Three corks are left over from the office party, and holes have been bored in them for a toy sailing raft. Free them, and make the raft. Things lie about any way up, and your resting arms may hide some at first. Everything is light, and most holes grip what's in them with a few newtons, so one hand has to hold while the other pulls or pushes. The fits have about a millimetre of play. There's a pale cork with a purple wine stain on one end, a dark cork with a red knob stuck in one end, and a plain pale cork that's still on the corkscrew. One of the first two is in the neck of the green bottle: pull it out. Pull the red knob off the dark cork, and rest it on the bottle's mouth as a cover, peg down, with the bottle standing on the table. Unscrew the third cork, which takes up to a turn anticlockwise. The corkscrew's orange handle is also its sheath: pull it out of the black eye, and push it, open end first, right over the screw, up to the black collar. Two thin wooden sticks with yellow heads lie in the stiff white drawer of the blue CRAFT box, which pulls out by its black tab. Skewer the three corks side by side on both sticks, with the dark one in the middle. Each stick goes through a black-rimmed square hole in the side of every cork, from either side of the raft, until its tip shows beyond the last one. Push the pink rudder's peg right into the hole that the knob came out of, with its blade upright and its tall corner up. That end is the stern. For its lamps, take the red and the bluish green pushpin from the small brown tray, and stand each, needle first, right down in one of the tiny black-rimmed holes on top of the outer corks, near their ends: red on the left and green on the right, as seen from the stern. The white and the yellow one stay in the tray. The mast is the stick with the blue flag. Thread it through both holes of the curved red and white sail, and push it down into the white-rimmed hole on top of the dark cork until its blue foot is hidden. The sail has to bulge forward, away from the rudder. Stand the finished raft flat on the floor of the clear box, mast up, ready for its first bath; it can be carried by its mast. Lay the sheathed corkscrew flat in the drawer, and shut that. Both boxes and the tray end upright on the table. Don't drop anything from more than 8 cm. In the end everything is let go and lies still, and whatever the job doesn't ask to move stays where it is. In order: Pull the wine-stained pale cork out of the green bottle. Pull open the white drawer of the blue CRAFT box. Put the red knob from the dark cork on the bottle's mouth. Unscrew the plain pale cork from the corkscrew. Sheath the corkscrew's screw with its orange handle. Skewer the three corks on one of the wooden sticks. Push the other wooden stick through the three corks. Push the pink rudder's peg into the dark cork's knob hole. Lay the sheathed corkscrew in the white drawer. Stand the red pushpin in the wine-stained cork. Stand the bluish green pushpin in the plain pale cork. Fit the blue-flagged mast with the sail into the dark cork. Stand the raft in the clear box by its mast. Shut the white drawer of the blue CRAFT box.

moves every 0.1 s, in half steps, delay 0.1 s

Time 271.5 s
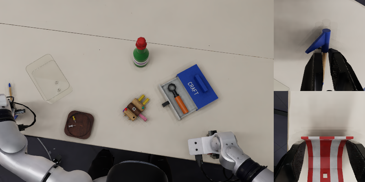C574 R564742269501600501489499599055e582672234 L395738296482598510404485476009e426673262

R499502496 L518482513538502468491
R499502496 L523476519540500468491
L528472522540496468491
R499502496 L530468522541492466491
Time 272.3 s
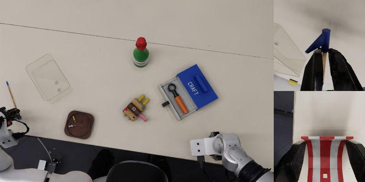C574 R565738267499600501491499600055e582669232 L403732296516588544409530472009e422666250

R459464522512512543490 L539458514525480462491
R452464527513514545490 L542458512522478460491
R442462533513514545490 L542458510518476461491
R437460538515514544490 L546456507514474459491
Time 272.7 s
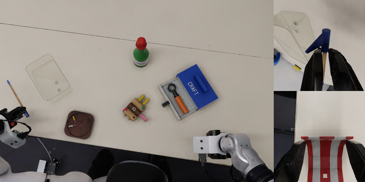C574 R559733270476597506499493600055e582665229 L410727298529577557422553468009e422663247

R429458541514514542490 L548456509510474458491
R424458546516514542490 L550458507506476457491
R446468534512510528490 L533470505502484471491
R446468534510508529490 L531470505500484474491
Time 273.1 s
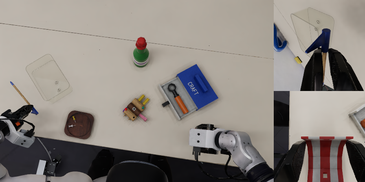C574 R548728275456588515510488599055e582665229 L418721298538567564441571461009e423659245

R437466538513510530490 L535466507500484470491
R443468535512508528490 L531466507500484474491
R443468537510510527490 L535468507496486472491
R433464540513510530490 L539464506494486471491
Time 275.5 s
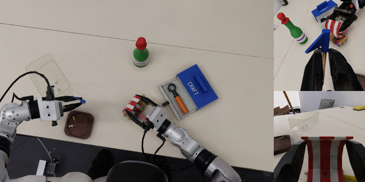C574 R497721302419500559559501581055e566708243 L464696297588540526512534407009e423658245

R496482501507498503490 L545458503475520469491
R496482501505498503490 L543458504476522471491
R496482501505498503490 L543458504476522471491
R496484503 L543458504476524471491
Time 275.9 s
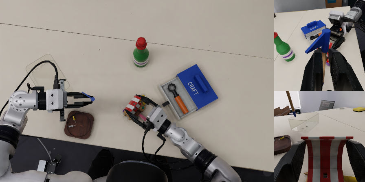C574 R497720302419499559559501581055e566708243 L472691297596527507503515401009e423665251

R498488502 L545458503476524473491
R498490502 L555452506485516480491
R498494502 L563448505494508489491
L569448502499504494491
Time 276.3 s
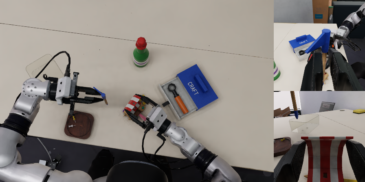C574 R497719302419497559559500581055e566708243 L481687298599515493492501400009e424670258

L575456499501504496491
L573464499
L563468499
L552470498
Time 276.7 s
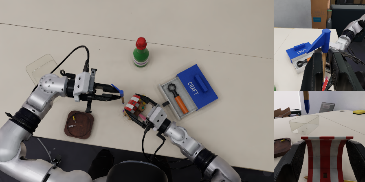C574 R497719302419497558559500581055e566708243 L494682298599513491491499400009e426671262

L540472498506500497491
L524484498505500495491
L512494498505500495491
L506500497505502495491
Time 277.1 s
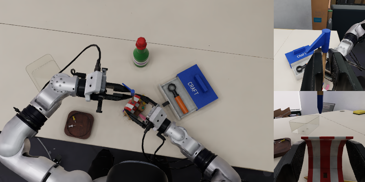C574 R497719302419497558559500581055e566708243 L500682299599514491491499400009e428671264

L504500497506502497491
L504498497506502497491
L502498500505500495491e500516500
L504498499505500495491e500516500
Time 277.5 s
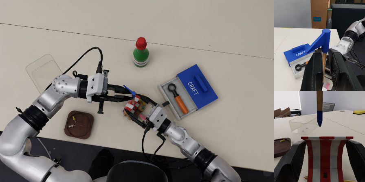C574 R497719302419497559559500581055e566708243 L500685298599514491491498400009e428673264

L502490502507500495491
L502480502510500497491
L502480500507500495491
L502478500507502495491
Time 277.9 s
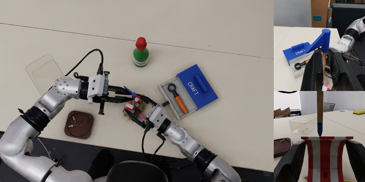C574 R497719302419497559559500581055e566708243 L500687298599514491491498400009e428675264

L502478500507502495491
L502478500507502495491
L502480500505500495491
L500486500
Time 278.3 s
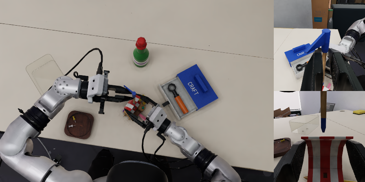C574 R497719302419497559559500581055e566708243 L500686299599513492492500400009e428675264

L502492500
L502496500
hold
hold
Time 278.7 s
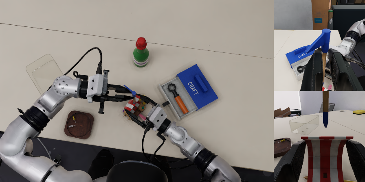C574 R497719302419497559559500581055e565708243 L500685299599512492491502400009e428675265

hold
R502506498503506504490 L500506500498504500491
R504510497505510505490 L498512502498508500491
R505512495505512505490 L497514505498510500491
R506510497504508501490 L495520507498510500491
R502506498 L495522507498510500491
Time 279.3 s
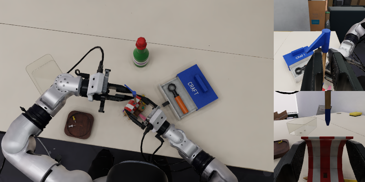C574 R497719302422493562562500578055e564710242 L501685299599510487487501401009e429677266

R500506498 L495520507498508502491
R499506496 L497514505
R501506496 L498510502
R499504496 L498508500
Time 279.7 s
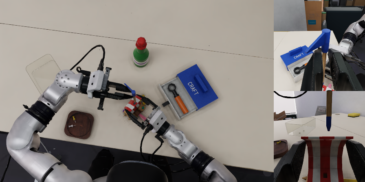C574 R497720302423492563563499577055e564710241 L500687300598510483483500402009e431678268

R499502496 L500508500
L500506500
L498506500
L498504500
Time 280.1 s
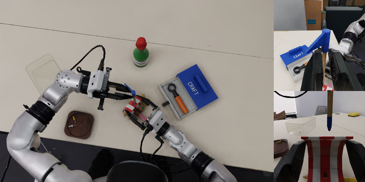C574 R497720302423492563563499577055e564711241 L500688300598510482482500402009e431678268

hold
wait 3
L502502498498494498491
L501502494496488499491
L503500493495490497491
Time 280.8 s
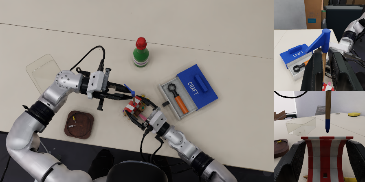C574 R497720302423492563563499578055e564710241 L500689299598511484484499401009e430678268

L503494495
L504492497
L502496498
L502496498
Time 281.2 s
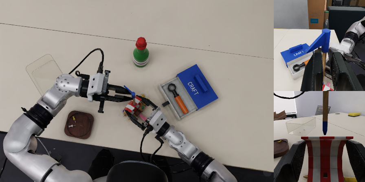C574 R497720301423493563563499578055e564710241 L500689299599511486487498401009e429678266

hold
hold
hold
hold
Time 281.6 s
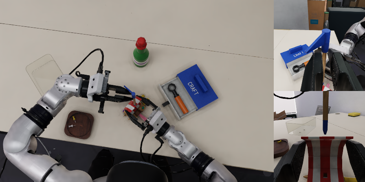C574 R497720301423493563563499578055e564710241 L500688299599510487487498401009e429678266

hold
L499502504
L497502509
L497502509
L499502504
hold
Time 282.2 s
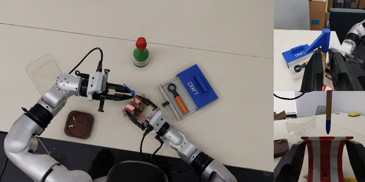C574 R497720301423493563563499578055e564710241 L500689300599509488488497401009e429678266

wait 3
L500502500
L498504500
L498506500
L498508500
L500510500
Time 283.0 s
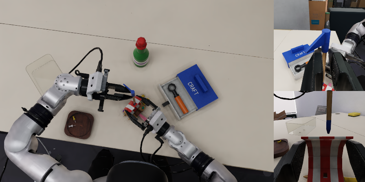C574 R497720301423493563563499578055e564710241 L500689300599509487488498401009e430679266

L500512498
L500512498
L498512500
L500508500
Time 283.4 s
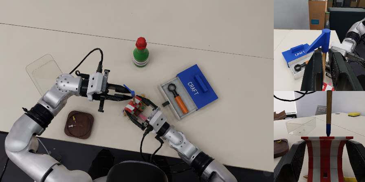C574 R497720302423493563563499578055e564710241 L500690300599509487487498401009e430679266

L498508500
L498506500
L498506500
L500506500
L500506500
hold
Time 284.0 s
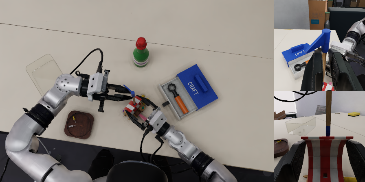C574 R497720302423493563563499577055e564710241 L500691300599509487487498401009e430679266

hold
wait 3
L503506495505500503491
L505512493509498505491
L505526491507500505491
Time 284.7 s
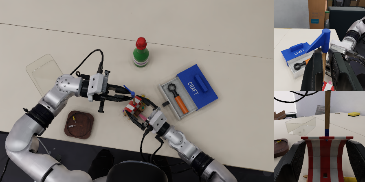C574 R497720302423493563563499577055e564710241 L500692299599510487487499401009e430680266

L501538496
L502540500
L500538500
L498530500
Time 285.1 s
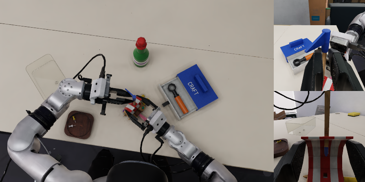C574 R497720302423493563563499577055e564710241 L500698299599512488488500401009e430682266

L498518500
L500514500
L500514500
L500518500
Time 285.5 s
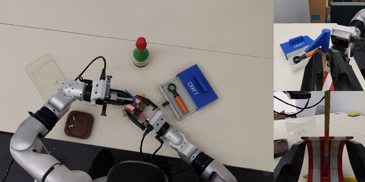C574 R497720302423493563563499577055e564710241 L500701299599512488488501401009e431684266

L500516500
L500518500
L500514498
L500508498
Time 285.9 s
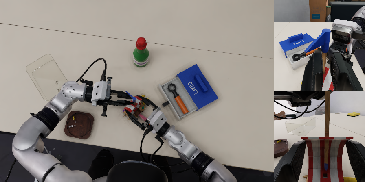C574 R497720302423493563564499577055e564710241 L500704299599512488488501401009e431686266

hold
hold
hold
L500506500
L500514500
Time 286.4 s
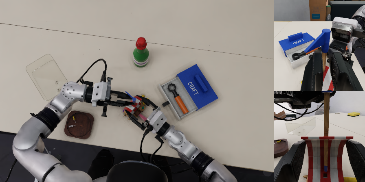C574 R497720302423493563563499577055e564710241 L500705299599512488488501401009e431687266

L498520500
L498522500
R500502500 L498520500
R500504502 L500518500
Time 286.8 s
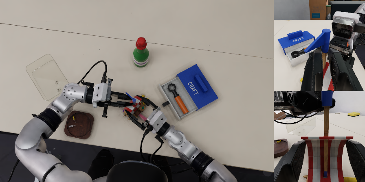C574 R497720302423493563563499577055e564711241 L500708299599512488488501401009e432688266

L498514500
L500512500
R500502500 L500514498
L500514498
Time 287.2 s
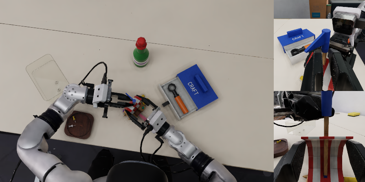C574 R497720302423493563563500577055e564711241 L500711299599512489488501401009e433690266

L498508498
L500504498
hold
hold
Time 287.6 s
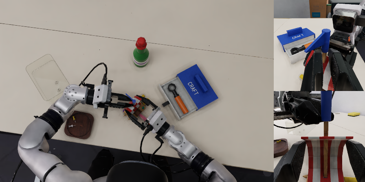C574 R497720302423492563563499577055e564711241 L500712299599512489488501401009e433691266

L500508500
L500514500
L500516500
L500516498
L500516500
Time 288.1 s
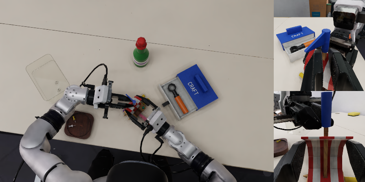C574 R497721302423493563563499577055e564711241 L500714299599512488488501401009e434692266

L500518500
L498516498
L497514496
L499510496
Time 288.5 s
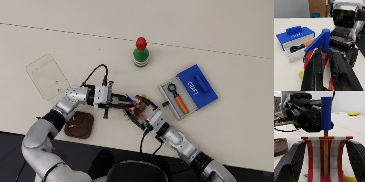C574 R497721302423493563564499577055e564711241 L500715299599511488488502401009e435693267

L500510498
L500510498
L499510496
L497508496
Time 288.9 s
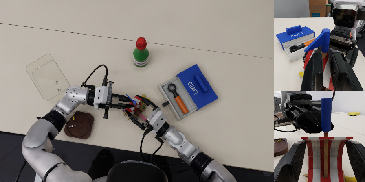C574 R497721302423493563564499577055e564711241 L500715299599511488488502401009e435693267

L498506498
L498504498
hold
R500500500500500500515
